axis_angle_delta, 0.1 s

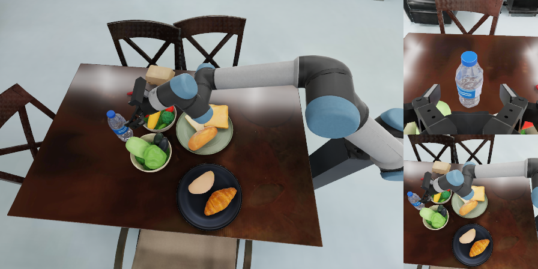R 999 32 200, 80 2 -60, 3 -100 0, 85. Camera 695 431 854, 3 -45 -89, -100 -7 0

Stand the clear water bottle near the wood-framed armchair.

position: 0.0 0.0 -0.8; rotation: 0.26 0.83 -0.49 0.3; gripper: 8.5
